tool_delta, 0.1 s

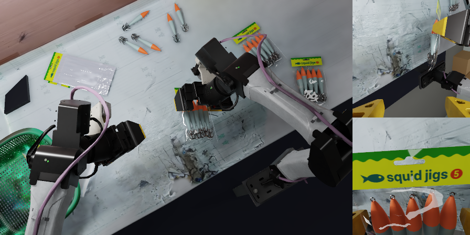R 53 927 273, -46 88 -14, 87 47 13, 90. L -104 818 159, 58 76 28, 69 -65 32, 58. Camera 1059, 0 97 26, 100 0 0

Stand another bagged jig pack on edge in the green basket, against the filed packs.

R497447502520496489484 L498510515494496503499
